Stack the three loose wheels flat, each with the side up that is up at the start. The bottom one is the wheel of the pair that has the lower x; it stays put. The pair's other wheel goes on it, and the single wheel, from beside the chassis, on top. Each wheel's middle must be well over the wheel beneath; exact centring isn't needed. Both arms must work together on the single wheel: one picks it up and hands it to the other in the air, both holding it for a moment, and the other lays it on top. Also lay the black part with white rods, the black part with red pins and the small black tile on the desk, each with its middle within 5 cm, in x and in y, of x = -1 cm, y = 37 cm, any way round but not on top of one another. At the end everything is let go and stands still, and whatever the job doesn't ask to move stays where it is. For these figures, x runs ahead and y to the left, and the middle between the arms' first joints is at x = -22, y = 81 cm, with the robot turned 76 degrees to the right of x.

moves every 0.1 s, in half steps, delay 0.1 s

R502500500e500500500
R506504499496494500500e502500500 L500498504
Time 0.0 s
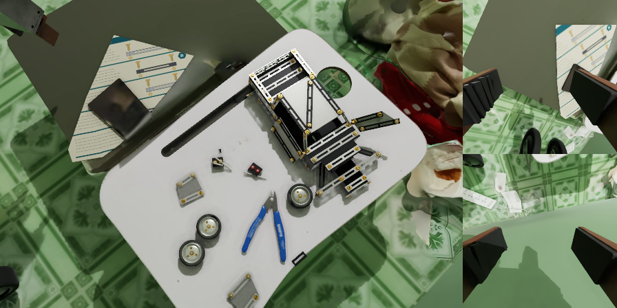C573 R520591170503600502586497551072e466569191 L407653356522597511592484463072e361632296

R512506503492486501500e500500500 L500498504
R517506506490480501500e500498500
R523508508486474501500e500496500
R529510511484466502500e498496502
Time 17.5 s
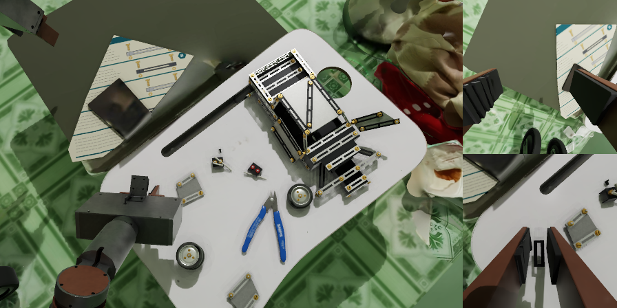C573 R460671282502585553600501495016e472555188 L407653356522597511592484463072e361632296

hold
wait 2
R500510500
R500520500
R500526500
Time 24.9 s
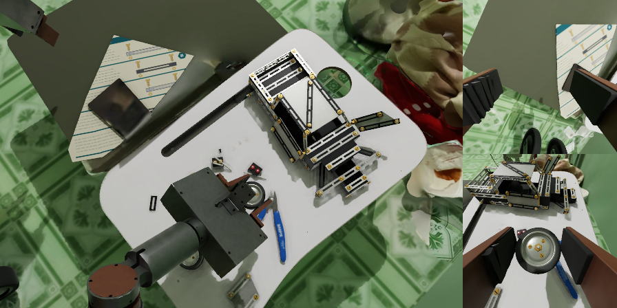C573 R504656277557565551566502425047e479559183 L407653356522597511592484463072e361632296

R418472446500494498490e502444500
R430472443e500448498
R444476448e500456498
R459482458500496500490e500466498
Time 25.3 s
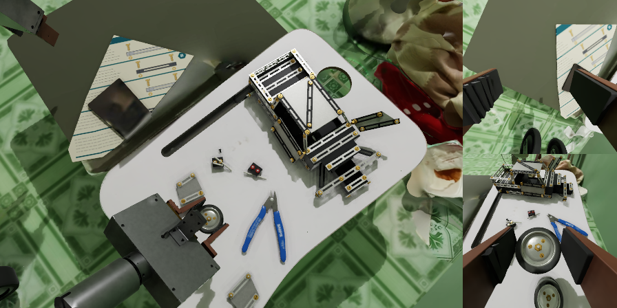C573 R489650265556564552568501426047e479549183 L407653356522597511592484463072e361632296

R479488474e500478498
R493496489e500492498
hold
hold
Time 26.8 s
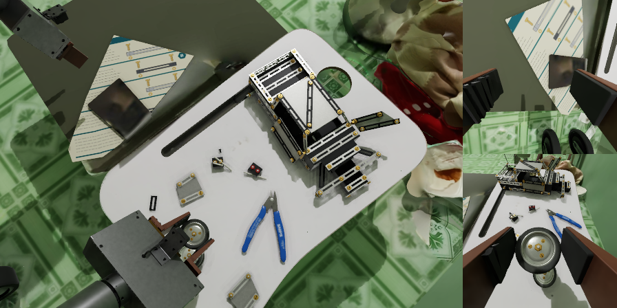C573 R486649262555564553569501427047e479546182 L428659344535593495556475421072e361633297

L574526436496558482500e498502504
L575526428496558478500e498502504
L570526420495560476500e496502504
L567522410493560473500e496502504
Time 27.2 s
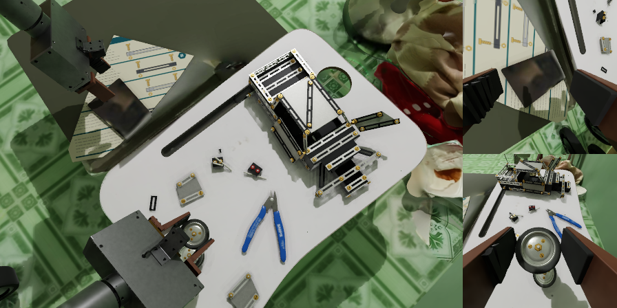C573 R486649262555564553569500427047e479546182 L443664330543587476516467407072e360633298

L564518405493556469500e496502504
L560514401492552467500e496502502
L554510400490550465500e498502504
L548504402488546463500e499502506
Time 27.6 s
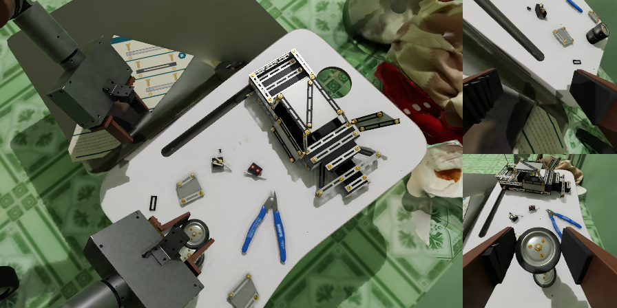C573 R486649262555564553569501427047e479546182 L456667308550572452467464413072e359634298

L542500405488540461500e496502504
L537496408488534461500e494504503
L533492416486526461500e494502503
L528490425486522463500e496502502
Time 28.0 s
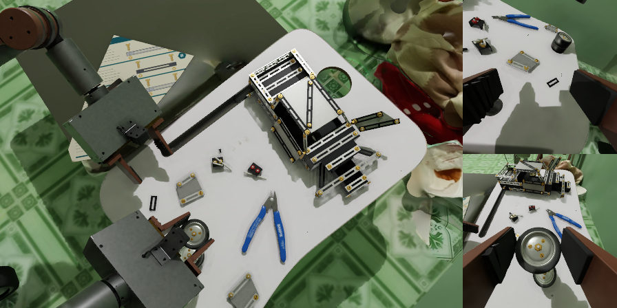C573 R486649262555564553569501427047e479546182 L465665288553550432435473429072e359634299

L525490435486516465500e496502504
L524492445488510465500e496502502
L521490454489506469500e496502502
L518494464489502473500e496502502
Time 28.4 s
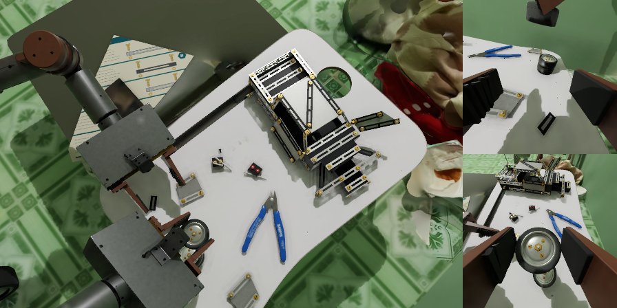C573 R486649262555564553569501427047e479546182 L470663275558528423424486437072e358635300

L517494472491498475500e496502502
L516498478494496479500e496502502
L514500482494496483500e498500504
L513502489495494486500e500500504
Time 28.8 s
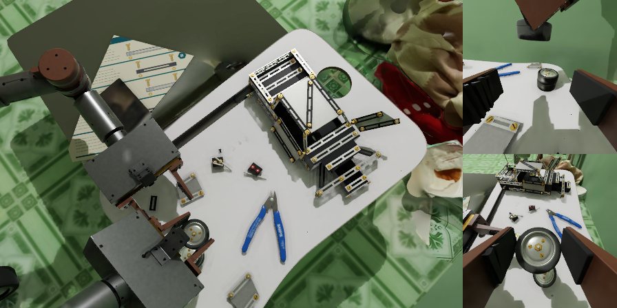C573 R486649262555564553569501427047e479546182 L474662270563513424423496436072e357635300

L512502495497494488500e500500502
L508504495499496492500e500500502
L506502497500496496500e500500502
Le500500500
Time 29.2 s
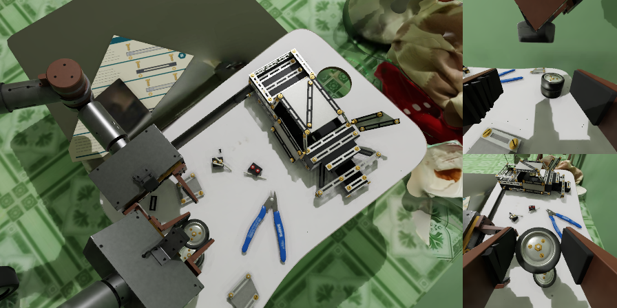C573 R486649262555564553569501427047e479546182 L476662269567508426426499433072e357635301

Le502498502
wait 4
L511490489498500498494
L520478480498502498494
L525470471
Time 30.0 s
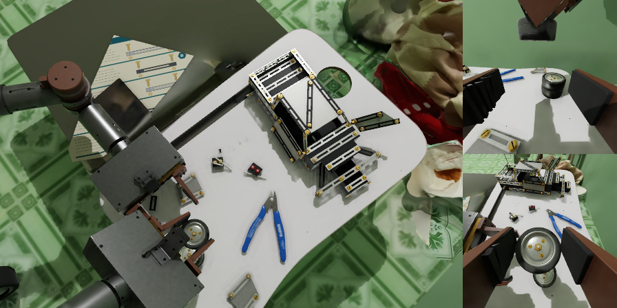C573 R486649262555564553569501427047e479546182 L478661268567507426426499433067e358635301

L529466469e511494509
L523474473e506496517
L515480474
L512484485
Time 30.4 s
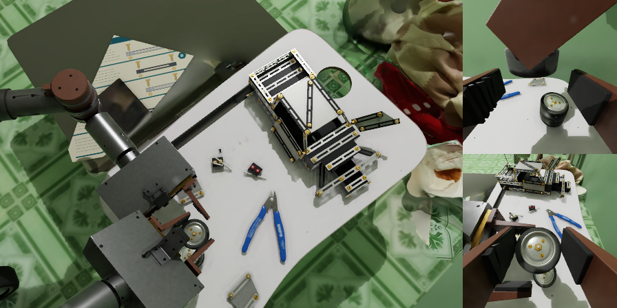C573 R486649262555564553569501427047e479546182 L483656262567507426426499433067e360633301

L511488487
L505494493500500500472e500500516
L502498498500500500472e496502519
L498502498502500500491
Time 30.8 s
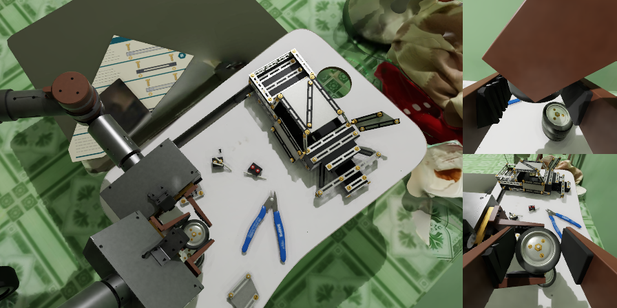C573 R486649262555564553569501427047e479546182 L485653260567507426426499433048e361633302

L500500500500500498492
L500500500500500500492
hold
hold
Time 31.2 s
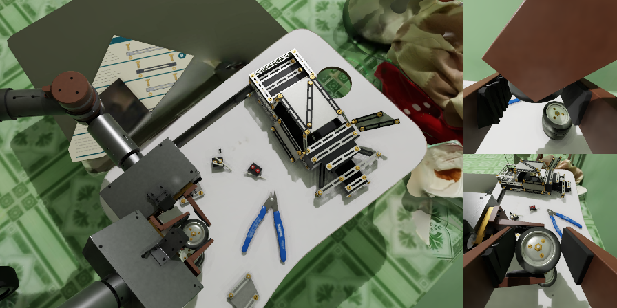C573 R486649262555564553569501427047e479546182 L485653260567507426426500433048e361633303

hold
hold
R498500502500500500514
R500500500500500500509
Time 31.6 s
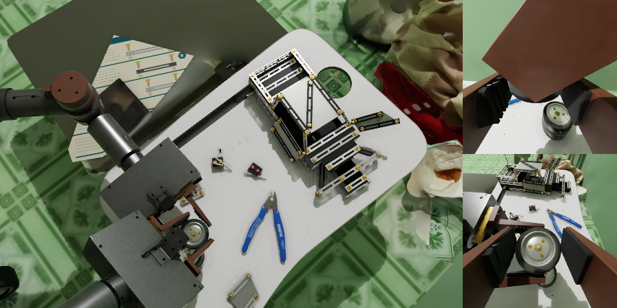C573 R486649262555564553569500427056e479546182 L485653260567507426426500433048e361633303

hold
hold
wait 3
R482470486
R467438469
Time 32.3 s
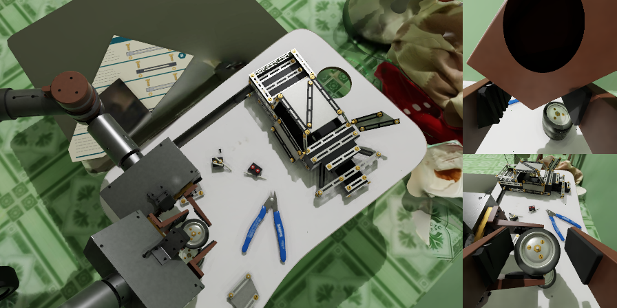C573 R485647260556564553569500427056e479542182 L485653260567507426426500433048e361633303

R456418462
R456406462
R474444481
R494484497
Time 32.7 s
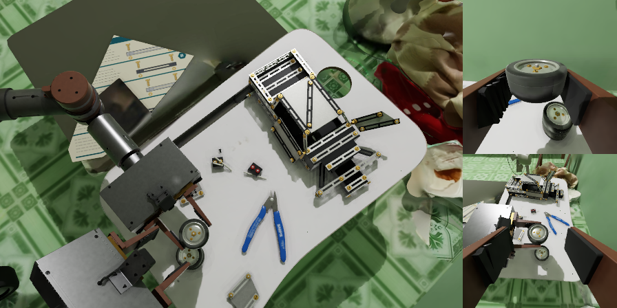C573 R477630254556564553569500428056e479531180 L485653260567507426426500433048e361633303

hold
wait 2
L495508492
L492516485
L490520481
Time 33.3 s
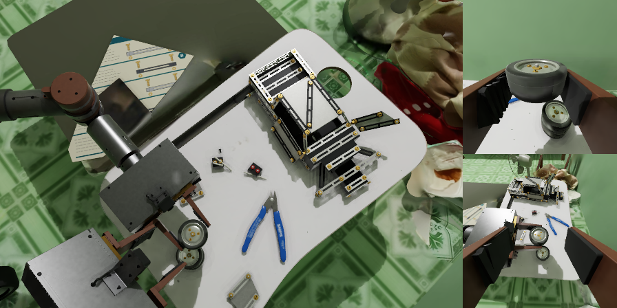C573 R477630254556564553569500428056e478529179 L484655260567507426426500433048e360634303

L490518483e491504513
L490518483e492504519
L490520481
L490520481
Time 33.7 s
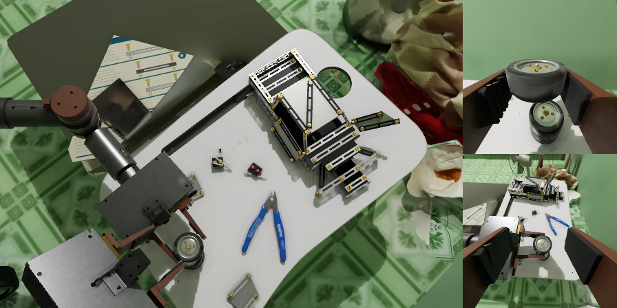C573 R477630254556564553569500428056e478529179 L482659255567507426426500433048e358635303

L490518481
L495522490e501498512
L498526498e510494519
L498520498
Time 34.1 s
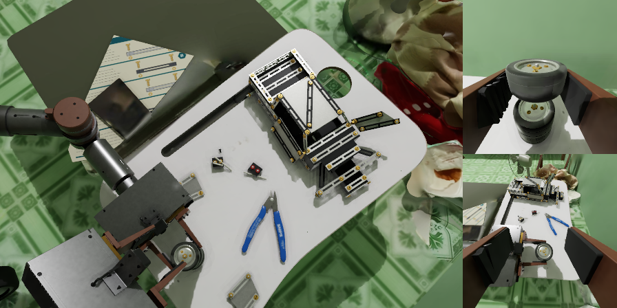C573 R477630254556564553569500428056e478529179 L480664251566507426425500433048e358635303

L500512500
L500506500500500500517
L500502500500500500517e505498508
L500502500500500500505
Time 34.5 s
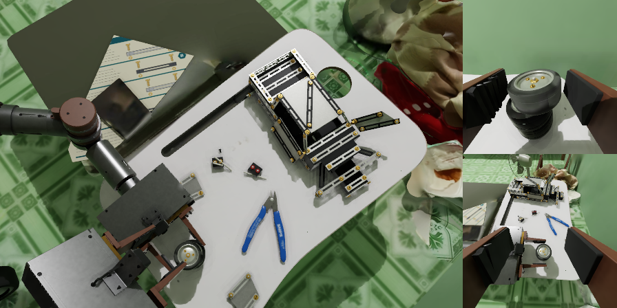C573 R477630254556564553569500428056e478529179 L481664252567506426426500433064e359634304

hold
hold
hold
L487476513
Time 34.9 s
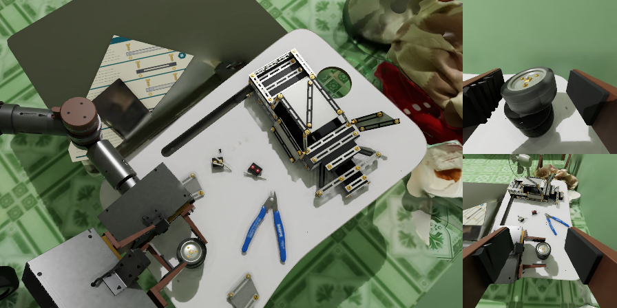C573 R477630254556564553569500428056e478529179 L481663253567506426426500433064e356635307

L475454527
L466434538500500498486
L458424545500500498486
L475454527502500498495e468506544
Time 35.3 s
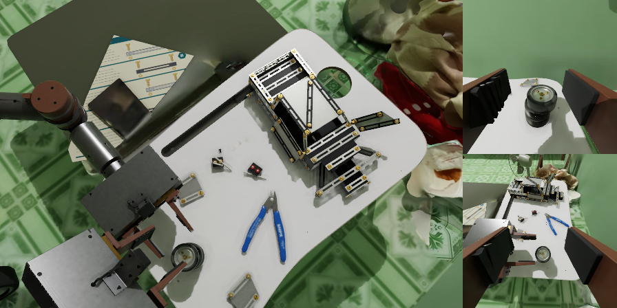C573 R477630254556564553569500428056e478529179 L474651260567506426426499433051e350638311

L492490505e494498521
hold
hold
hold
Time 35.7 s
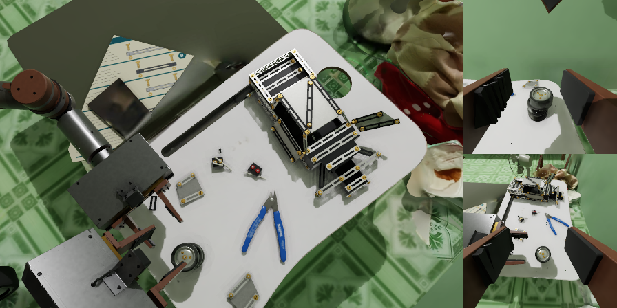C573 R477630254556564553569500428056e478529179 L473650261567507426426500433050e349637316

L508506501504504504500e515492506
L524524503513510513500e544476517
L544544517527512523500e577454528
L557554544538512532500e599432538
L567548579546508535500e611410541
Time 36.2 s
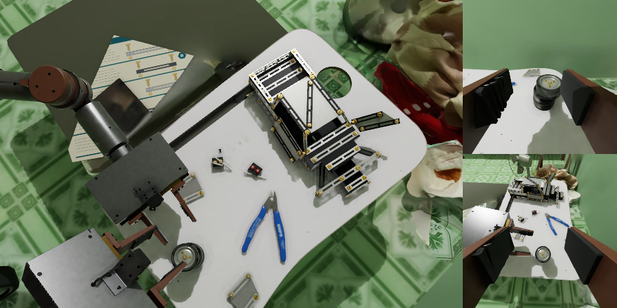C573 R477630254556564553569500428056e478529179 L481660265557531424421497439050e361628321

L566532614550500537500e607398539
L558512631548492535500e592398535
L545498622541488526500e567414525
L529488581526492513500e540444514
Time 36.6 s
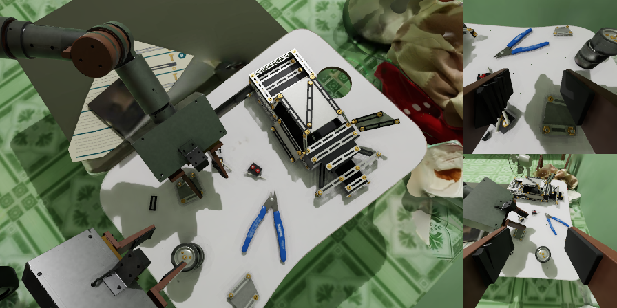C573 R477630254556564553569500428056e478529179 L492666290546569444424499435050e379612327

L513490529508498503500e515478504
L502498504
L500500500
hold
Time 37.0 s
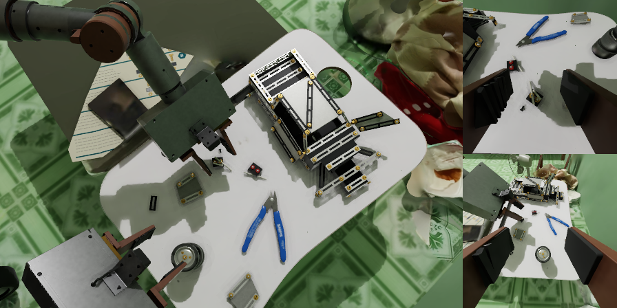C573 R477630254556564553569500428056e478529179 L494665294545572448425500434050e383606329

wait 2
L498510504500502500495
L499520508500504500495
L499520508500506500500
L499520508500506500500
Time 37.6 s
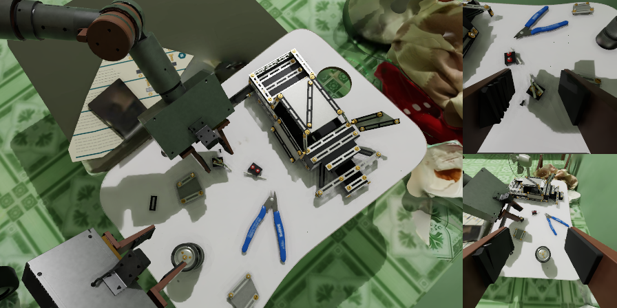C573 R477630254556564553569500428056e478529179 L492670297543573447423500437046e384605329

L500518504
L502516500
L500518500
L500518500
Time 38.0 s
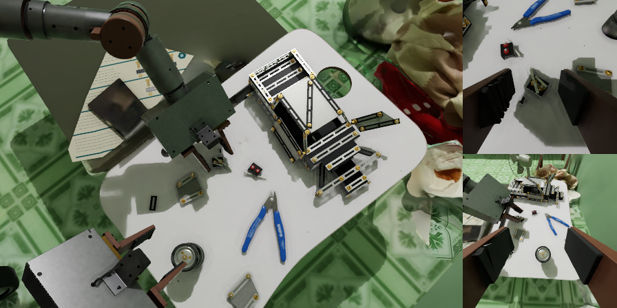C573 R477630254556564553569500428056e478529179 L492674298543573446422500438046e386602327

L500516500
L500512500
L500506500500500500463
L502502498500500500463e508490497
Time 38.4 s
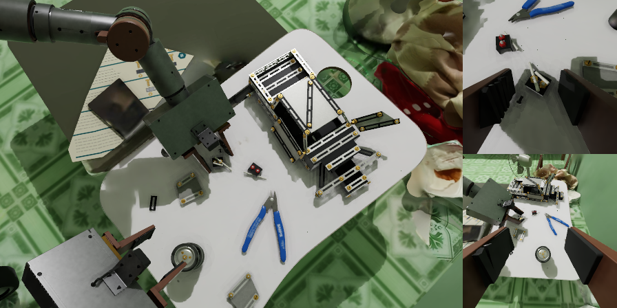C573 R477630254556564553569500428056e478529179 L493676298543573446422500438025e388601326

L500500500500500500484e506492497
L500500500500502500487
L500500500500500500487e506492495
L502498500500500500487
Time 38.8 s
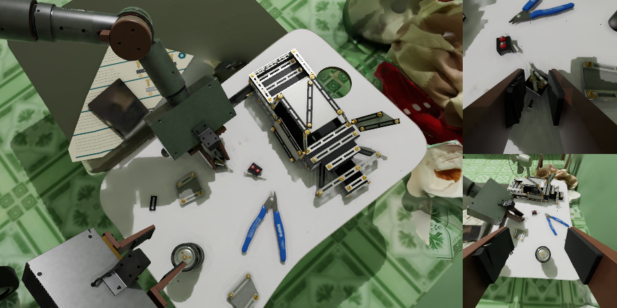C573 R477630254556564553569500428056e478529179 L493676297543572446422500437022e388601326

L494478501
L492452499
L490448499
L488452503
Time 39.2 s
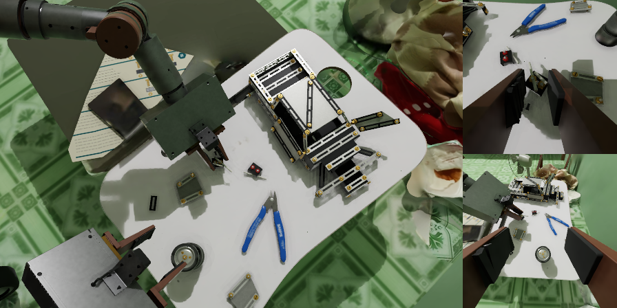C573 R477630254556564553569500428056e478529179 L492666296543572445421499438022e384604329

L496470502
L498494502
hold
hold
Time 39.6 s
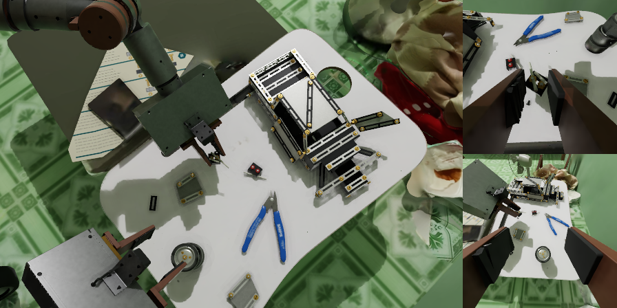C573 R477630254556564553569500428056e478529179 L491664296543572445421500438022e382606332

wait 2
L487502493500504500490e494508501
L452510479500516500490e473528509
L408518465498528502490e450548517
L375520461498536502490e434560519
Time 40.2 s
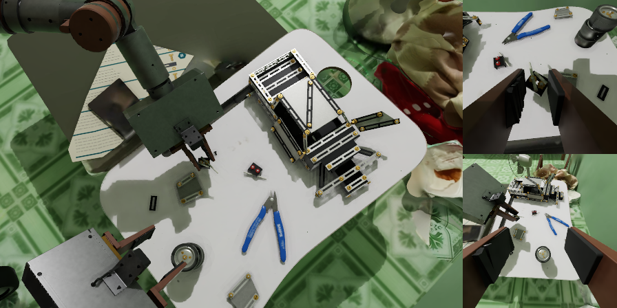C573 R477630254556564553569500428056e478529179 L477666290533572439412499452022e375612334

L365518464500538500490e426560520
L380514472500534498490e433548517
L420510482500522500490e457530509
L469504493500506500490e482512504
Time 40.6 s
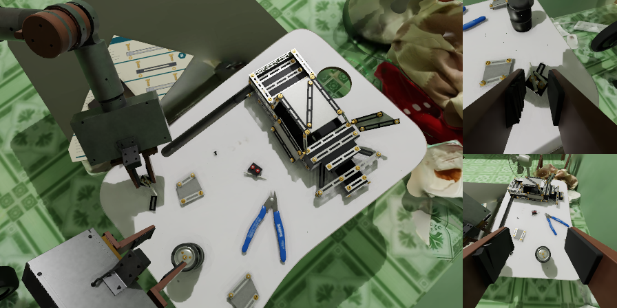C573 R477630254556564553569500428056e478529179 L455669285519572433404499471022e365620336

L494502499
hold
hold
hold
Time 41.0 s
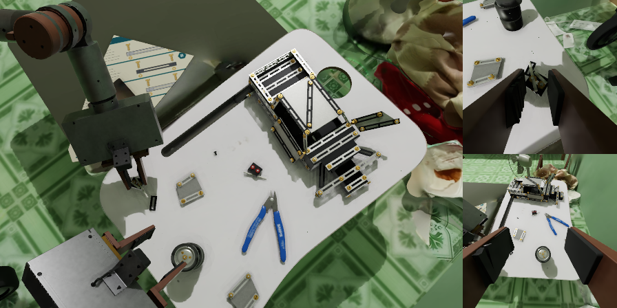C573 R477630254556564553569500428056e478529179 L455669285520572433404500471022e363621337

L500510502
L500520502
L500524500
L500524500502502502490
L500518500
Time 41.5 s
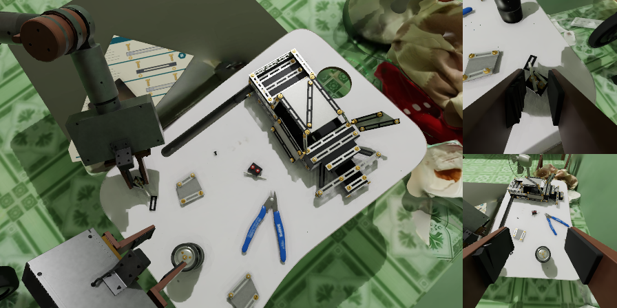C573 R477630254556564553569500428056e478529179 L454674287519573434404499471022e363622336

L500514498
L500506498500500500514
L500500500500500500514
L500500500500500500505
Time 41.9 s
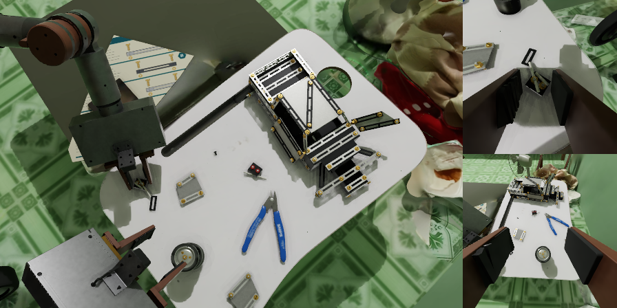C573 R477630254556564553569500428056e478529179 L455675287519573434404499471035e363622336

hold
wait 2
L500472500
L500444500
L502432502500500498514
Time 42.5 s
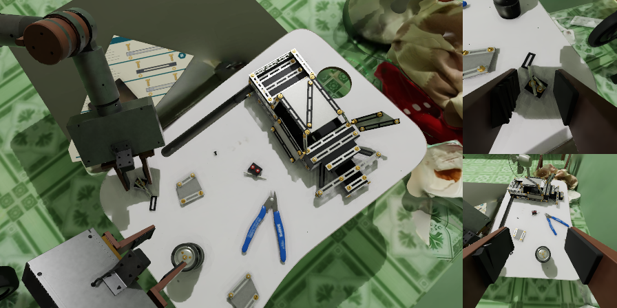C573 R477630254556564553569500428056e478529179 L455668285519573434404499471040e364621337

L502428502500500498514
L500458500
L502492500
hold
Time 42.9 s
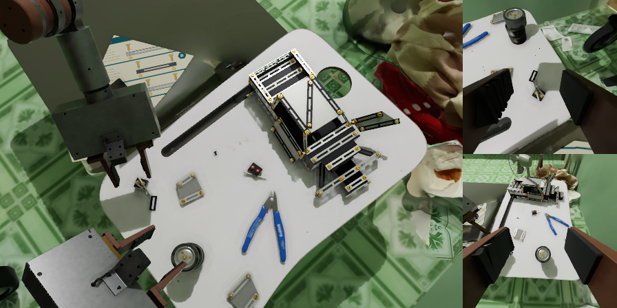C573 R477630254556564553569500428056e478529179 L455660285520572434404500472049e365619339

hold
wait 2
L512502503500494502500e504500496
L547508509502480502500e514498484
L586516519502462504500e527496469
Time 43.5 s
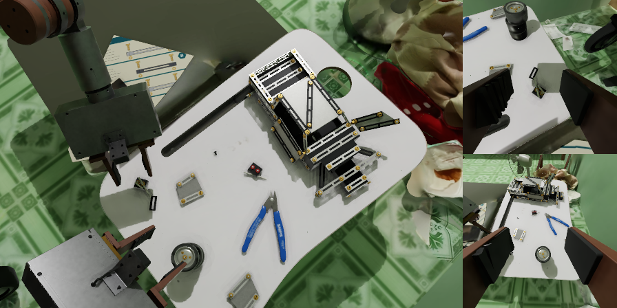C573 R477630254556564553569500428056e478529179 L459662287523574437406499465049e367619336

L613520526502450504500e540492456
L630520529502442502500e546488445
L632516528502440502500e552482436
L623514521500444500500e553476434
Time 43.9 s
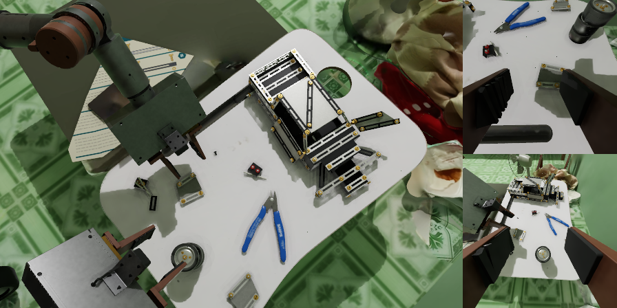C573 R477630254556564553569500428056e478529179 L490667295549576456435498424049e376616325

L610508513500450496500e549474434
L593500500500458496500e544474437
L571498490500466496500e537474446
L551498487500478496500e524480459
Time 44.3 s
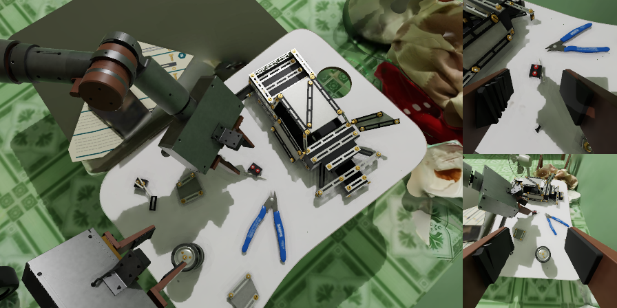C573 R477630254556564553569500428056e478529179 L509667296562574473461500408049e384611314

L529494489500490496500e515488474
L510496495e503498490
hold
hold
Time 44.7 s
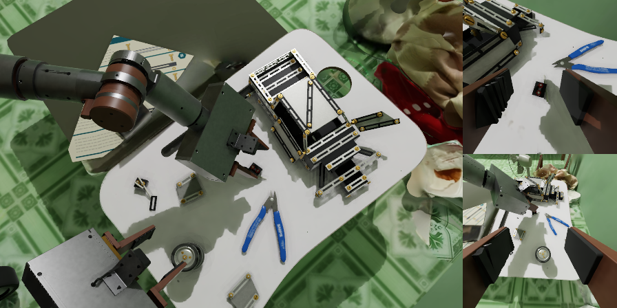C573 R477630254556564553569500428056e478529179 L512667295564573475464500407049e387609309

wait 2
L503520494e505496493
L507554487e515484486
L505558489e515482486
L498532496e507490493
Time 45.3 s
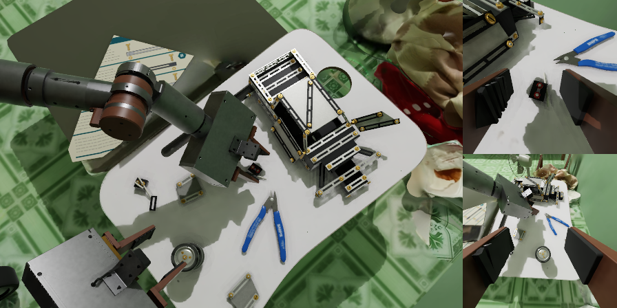C573 R477630254556564553569500428056e478529179 L512676294564573475464500407049e389607308

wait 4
L500502500
hold
L500502500
L500504500
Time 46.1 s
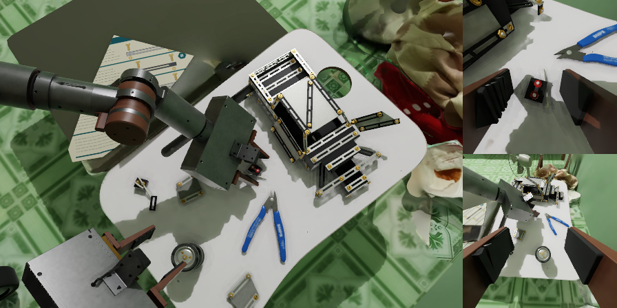C573 R477630254556564553569500428056e478529179 L513676294564573475464500407049e389606307

L500504500
L500500500
L500500500
hold
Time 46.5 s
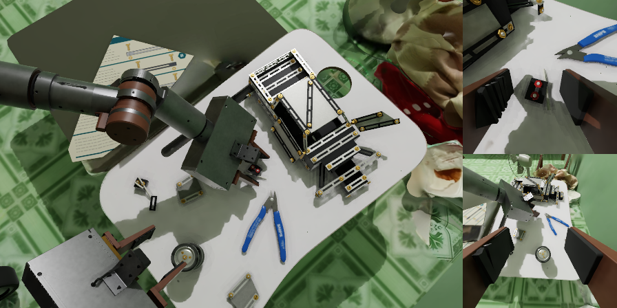C573 R477630254556564553569500428056e478529179 L513676294564573475464500407049e390606307

hold
L500500500500500500460
L500500500500500500460
L500500500500500500481
L500500500500500500487
